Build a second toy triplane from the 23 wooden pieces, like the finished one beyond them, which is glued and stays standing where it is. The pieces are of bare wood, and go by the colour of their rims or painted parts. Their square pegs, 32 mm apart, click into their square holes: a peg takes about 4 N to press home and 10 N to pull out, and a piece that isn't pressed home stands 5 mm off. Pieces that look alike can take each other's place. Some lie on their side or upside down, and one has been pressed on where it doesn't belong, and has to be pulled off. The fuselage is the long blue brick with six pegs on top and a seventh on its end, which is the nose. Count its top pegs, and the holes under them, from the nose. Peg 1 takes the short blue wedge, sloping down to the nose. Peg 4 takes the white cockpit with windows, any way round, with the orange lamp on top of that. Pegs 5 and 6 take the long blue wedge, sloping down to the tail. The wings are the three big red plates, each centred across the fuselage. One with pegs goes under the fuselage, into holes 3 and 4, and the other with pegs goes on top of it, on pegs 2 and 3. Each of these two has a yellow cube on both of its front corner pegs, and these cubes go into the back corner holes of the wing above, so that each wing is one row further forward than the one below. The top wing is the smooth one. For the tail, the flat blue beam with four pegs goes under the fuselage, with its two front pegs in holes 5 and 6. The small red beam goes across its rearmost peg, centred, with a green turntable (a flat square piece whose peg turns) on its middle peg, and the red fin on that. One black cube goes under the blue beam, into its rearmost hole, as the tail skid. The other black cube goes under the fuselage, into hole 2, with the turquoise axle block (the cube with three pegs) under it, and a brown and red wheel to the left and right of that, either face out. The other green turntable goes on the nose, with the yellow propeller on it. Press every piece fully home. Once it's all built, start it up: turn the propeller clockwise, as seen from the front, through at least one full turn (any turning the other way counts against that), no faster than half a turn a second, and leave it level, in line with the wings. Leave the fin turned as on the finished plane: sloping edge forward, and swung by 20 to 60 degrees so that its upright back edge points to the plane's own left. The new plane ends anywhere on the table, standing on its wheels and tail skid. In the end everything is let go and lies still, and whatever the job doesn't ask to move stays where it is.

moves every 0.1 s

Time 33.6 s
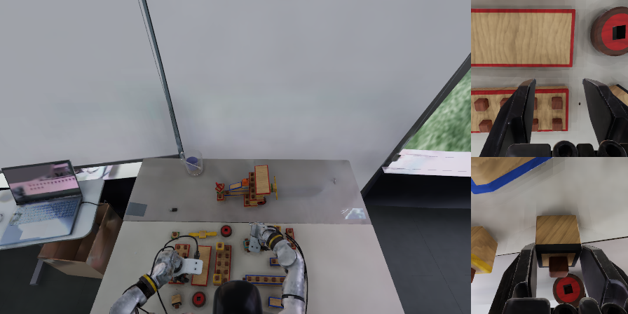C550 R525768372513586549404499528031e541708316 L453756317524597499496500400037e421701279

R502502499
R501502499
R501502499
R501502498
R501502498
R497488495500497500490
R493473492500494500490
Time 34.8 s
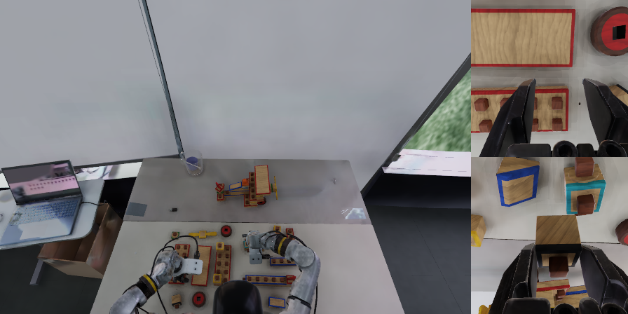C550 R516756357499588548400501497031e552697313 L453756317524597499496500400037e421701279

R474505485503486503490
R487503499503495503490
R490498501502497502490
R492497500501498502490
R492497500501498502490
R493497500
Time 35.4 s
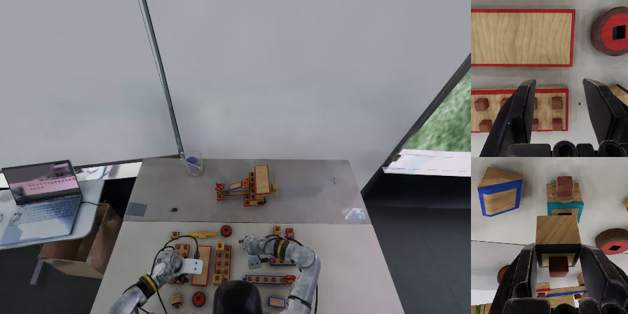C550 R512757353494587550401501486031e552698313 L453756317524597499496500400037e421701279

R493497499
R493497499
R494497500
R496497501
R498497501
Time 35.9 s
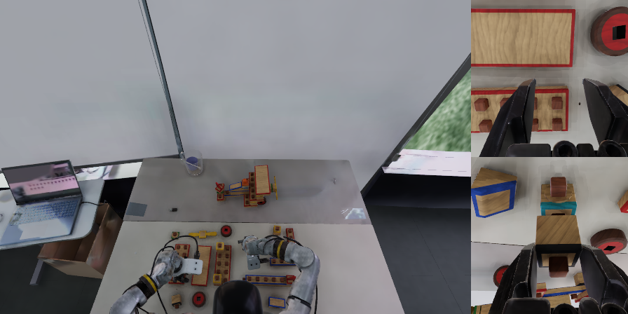C550 R510757353492587550401500485031e552698313 L453756317524597499496500400037e421701279

R499497501
R499498501
R500498501
R501498502
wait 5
R500500501
R499500502
hold
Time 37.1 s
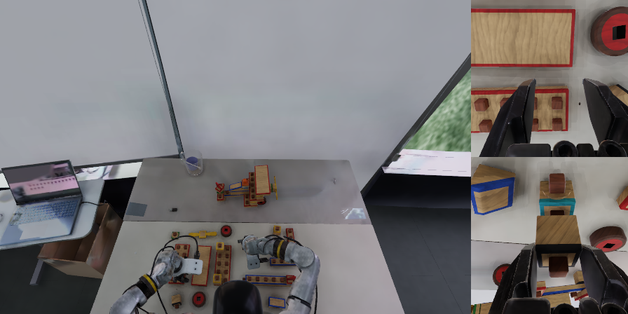C550 R510757353492586550401499485031e552698313 L453756317524597499496500400037e421701279

hold
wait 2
R499501499
R500502499
R500503500
R500503500
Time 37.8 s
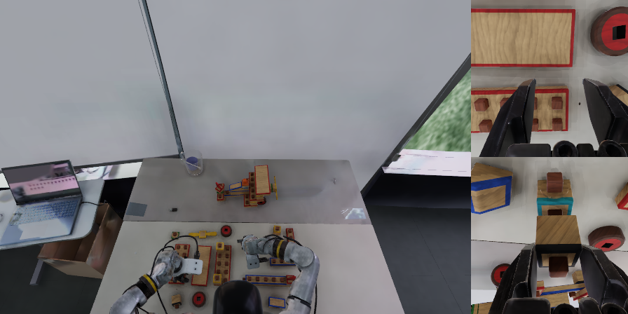C550 R509757353491586550401499484031e551698313 L453756317524597499496500400037e421701279

R501504499500499499490
R502504499
R503505498
R503506497498500499490
R502506497
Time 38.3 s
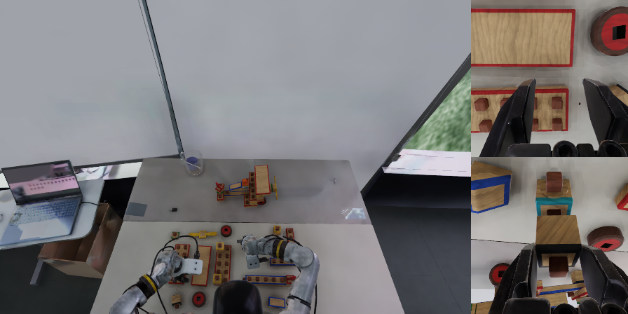C550 R509757354491586550401499483031e551698313 L453756317524597499496500400037e421701279

R503505497
R502504497
R502504497
R502504497
R502504498
R502503498
R502503498
R502503498
R501503498
R501503498
R501503498
R501503498
R501502498
R501502498
R501502499
R501502499
R501502499
R501502499
R501502499
R501501500
R500499501
R500498500
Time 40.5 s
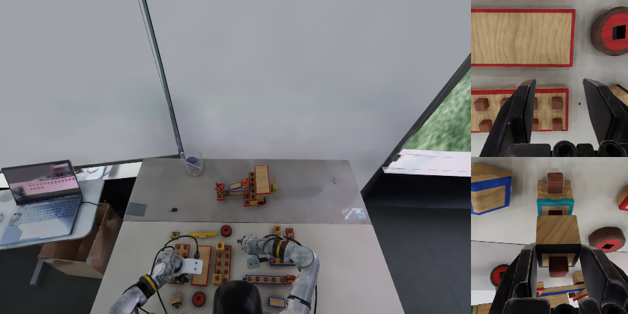C550 R510757354491586550401499484031e551698313 L453756317524597499496500400037e421701279

R500497500
R500498499
R500499499
R499497501
R498494504
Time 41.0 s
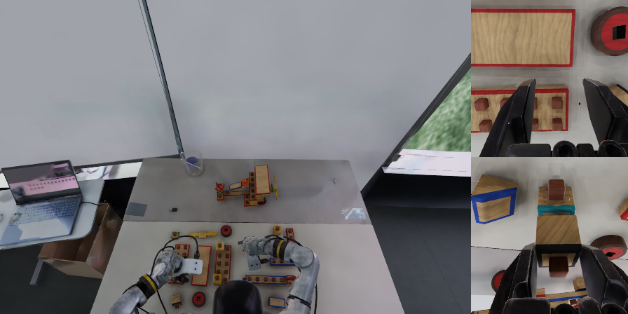C550 R511759352492588548401500484031e551699313 L453756317524597499496500400037e421701279

R498494504
R498495504
R497496504
R498497504
R498498503
R498498502
R498499502
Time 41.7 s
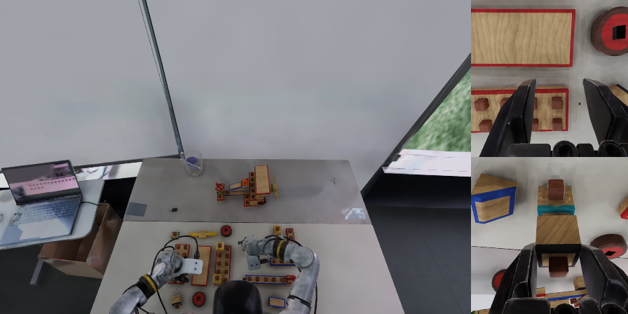C550 R510759352492587548401500484031e552699313 L453756317524597499496500400037e421701279

R499500501500500500490
hold
hold
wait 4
R500503499
R501506497
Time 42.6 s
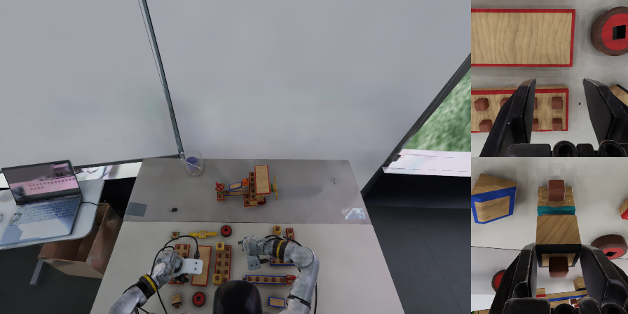C550 R510759353492587548401500484031e551699313 L453756317524597499496500400037e421701279

R502509495499499500490
R503510495
R504509496
R503508496
R503508495
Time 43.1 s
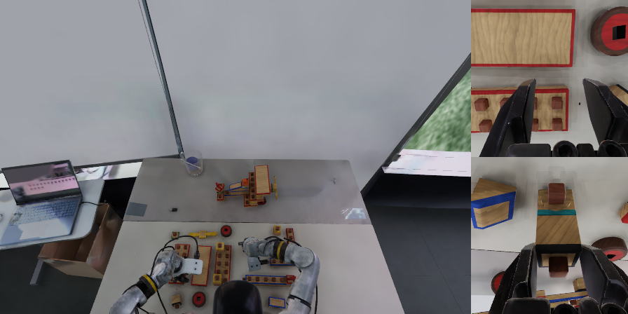C550 R511760352491587549401499484031e552700313 L453756317524597499496500400037e421701279

R503508495
R503508495
R501502499500500500490
R500496503501500500490
R500497502
R501497502
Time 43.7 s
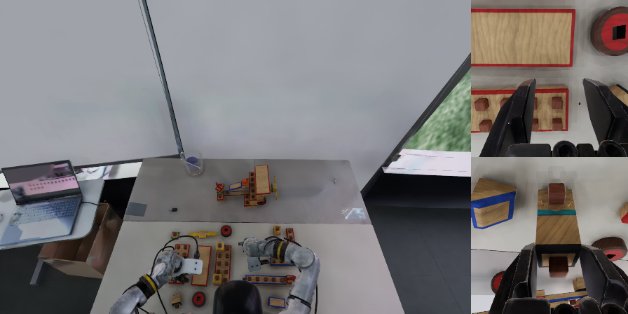C550 R511760352491587549401499484031e552700313 L453756317524597499496500400037e421701279

R500497502
R500497502
R500497502
R500497502
R500498501
R499498501
R500498501
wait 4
R498491501500508500490
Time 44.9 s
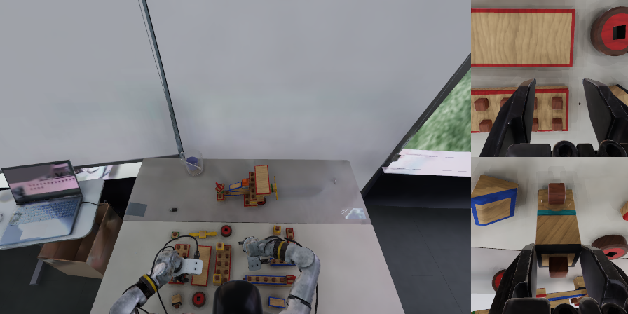C550 R511759353491587549401499484031e552699313 L453756317524597499496500400037e421701279

R497483502500516500490
R493485502500526501490
R491492501499532502490
R492496502499536502490
R496497504499538501490
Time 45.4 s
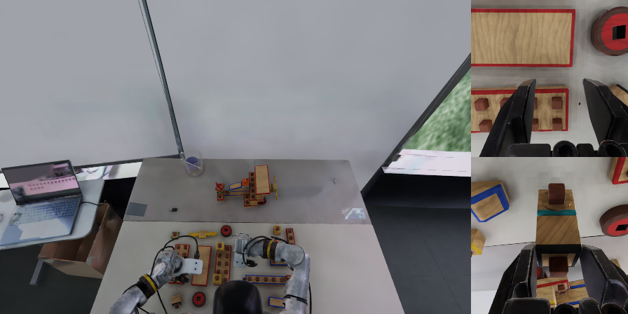C550 R507754354512586550403500524031e543701315 L453756317524597499496500400037e421701279

R497501503499538501490
R497504503500538501490
R501513503500528501490
R501522501500517501490e480508500
R506518502500508500490e490503500
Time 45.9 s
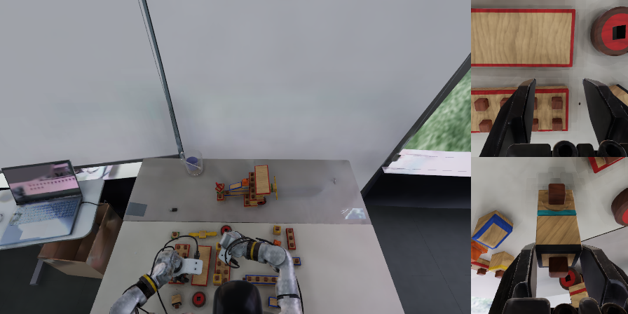C550 R504758354529587541420498560031e532705316 L453756317524597499496500400037e421701279

R505513501500503499490
R504506501
R502503500
R501503500
R501503500
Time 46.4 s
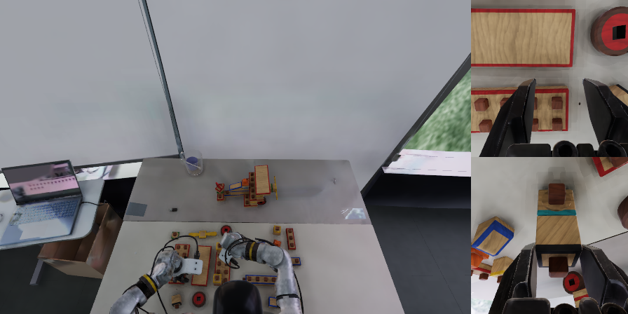C550 R505760355530586541421498561031e531705316 L453756317524597499496500400037e421701279

R501503500
R501503499
R501502499
R501502499
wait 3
R500501499499500499515
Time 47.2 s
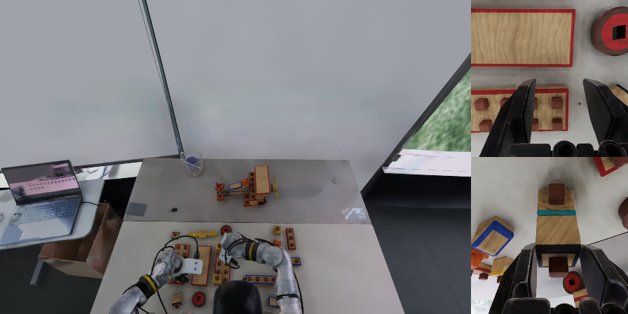C550 R505760355530586541421498561031e530705316 L453756317524597499496500400037e421701279

R500501499499500499515
R501501500500500500513
hold
hold
R499498501
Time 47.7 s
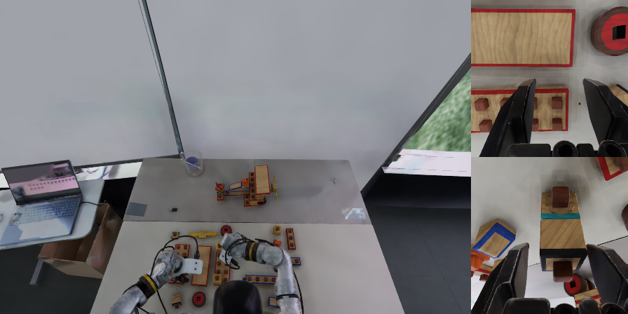C550 R505761354530586540421499561045e531705316 L453756317524597499496500400037e421701280

hold
R495488497500500500505 L502500510505510504500
R491476492501500501505 L504499520509520508500
R495458492500499501500 L505499528513527511500
R501446492499498501500 L502499529513528513500
R526457494495490502500e536459491 L502499529514528514500
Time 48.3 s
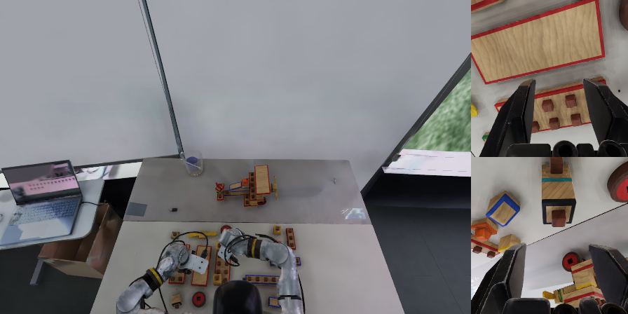C550 R506745354529586543420497560049e535697315 L456756326513599506465511407037e423704286

R546475493491481502500e555465483 L502499530514528514500
R561494491488475502500 L502499530514528514500
R560504488487471502500 L503498530513529513500
R560512491488471503500 L503498530513529513500
R560520493488471502500 L504498530513529513500
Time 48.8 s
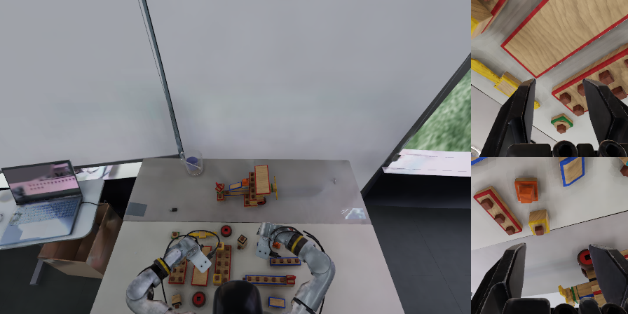C550 R535742353512592536405500533049e560689306 L457756339500598522427515433037e427706293

R557534495490474501500 L505497530514529513500
R555544495491478500500 L505497530514529513500
R551554495492481500500 L505497530514529513500
R550556497493483500500 L505497530514529513500
R533536498496489499500 L506497530514529514500
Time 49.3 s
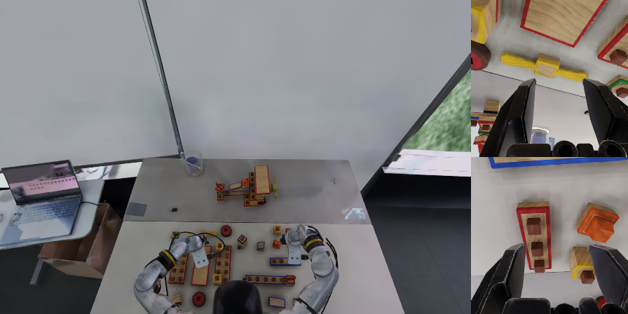C550 R555763353499596527400498503049e564697305 L459756351497591542404509473037e431706299

R519514499498496497500 L506496530513529514500
R508502499 L504496520509519509500
R505502498 L501497509504509505500
R503502498 L500498503502503502500
R503502498 L501497502
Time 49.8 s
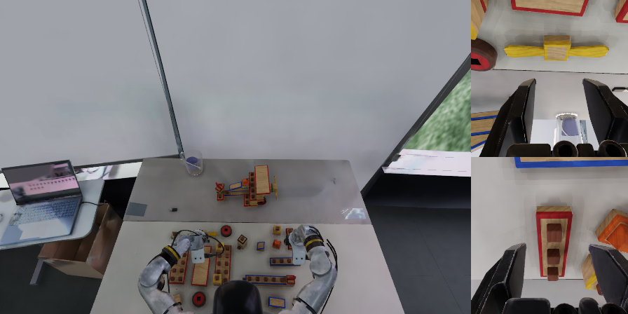C550 R558764353500597526400500501049e563698306 L460756357497587550400500494037e434706302

R502501498 L501497502
R502501499 L501497502
L502497502
L502497502
L501499501
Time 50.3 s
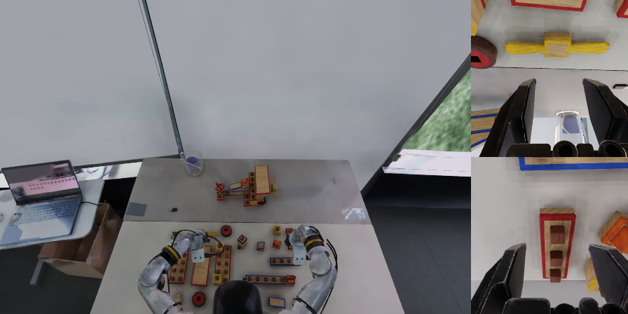C550 R559764353501597526400500501049e563699306 L460755358497586551400500495037e434705302

hold
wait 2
R500505501501500501500
R500510502
R500511504
R500509505502500500500
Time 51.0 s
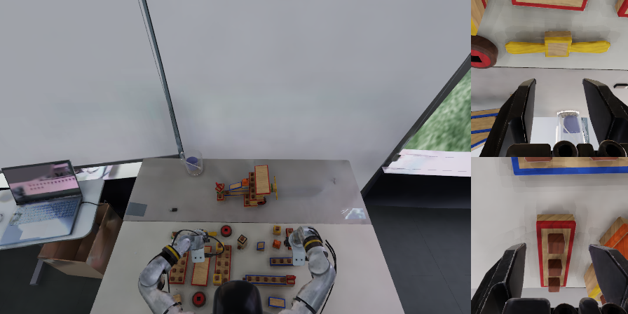C550 R558768353499597526400499501049e563700307 L460755358497586551400500495037e434705302

R501507504
R501506503
R501506503
R502507503
R502505503
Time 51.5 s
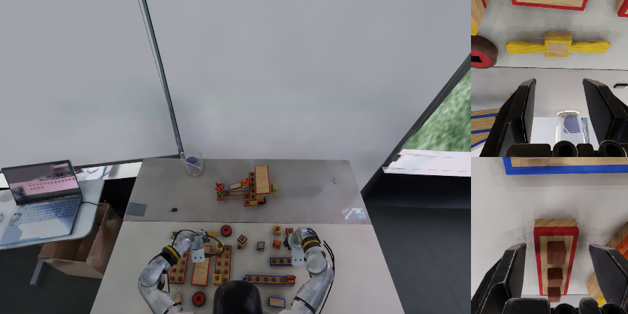C550 R558771354499596526400499501049e562702308 L460755358497586551400500495037e434705302

R502502502
hold
R501500500501500500460
R501500500501500500460
R500500500500500500465
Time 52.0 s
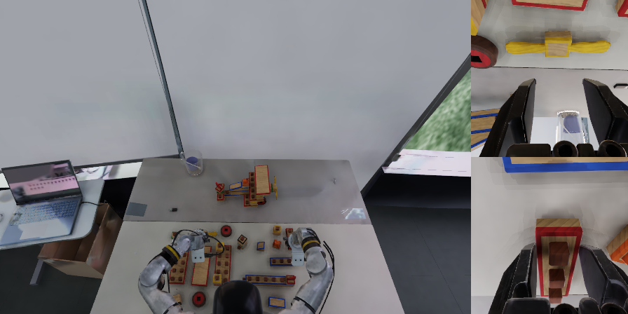C550 R558771355499596527400499501031e562703308 L460755358497586551400500495037e434705302

R500500500500500500470
R501500500500500500470
R500500500500500500470
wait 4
R500485493
R501470486
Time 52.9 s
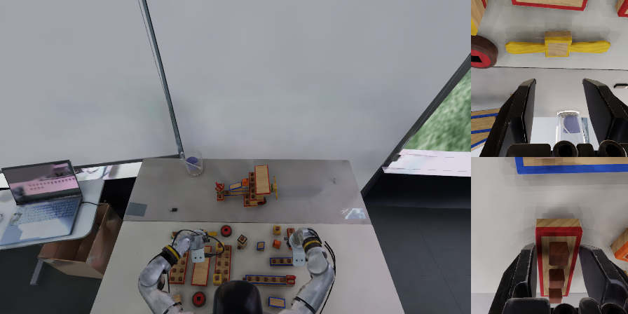C550 R561769353501596527400501502031e564701305 L460755358497586551400500495037e434705302

R499458469499499501490
R493456458498497502490
R490480445498495502490
R488504440498494502490
R489520459499495502490
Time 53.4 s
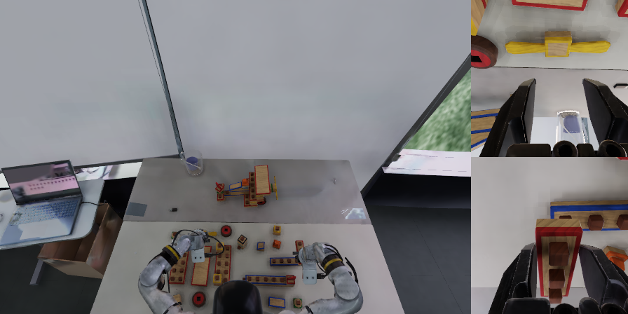C550 R564758335501597526400501502031e575692289 L460755358497586551400500495037e434705302

R488524481500495502490
R494516496
R497507500
R498501501
hold
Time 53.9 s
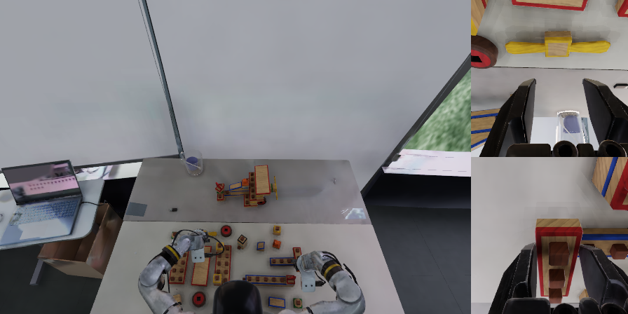C550 R562764330499597526400500498031e576693287 L460755358497586551400500495037e434705302

hold
hold
hold
hold
hold
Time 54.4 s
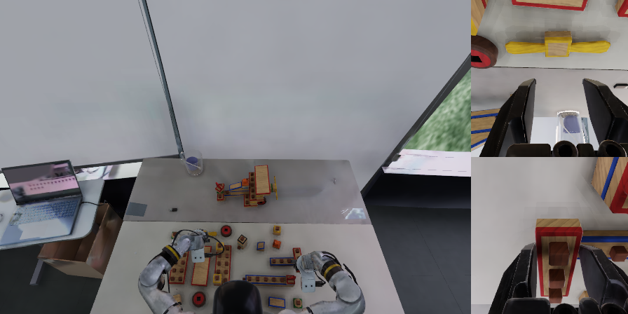C550 R562764329499597525400500498031e576693287 L460755358497586551400500495037e434705302

hold
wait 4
R499500499
hold
hold
R501501500
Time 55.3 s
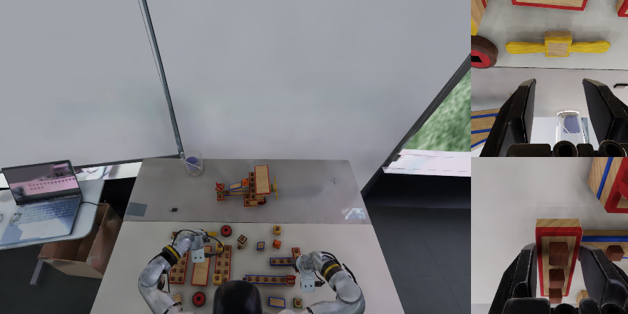C550 R561764329498597526400499497031e576693287 L460755358497586551400500495037e434705302

hold
R501502500
hold
R500502499499500499490
R500502499
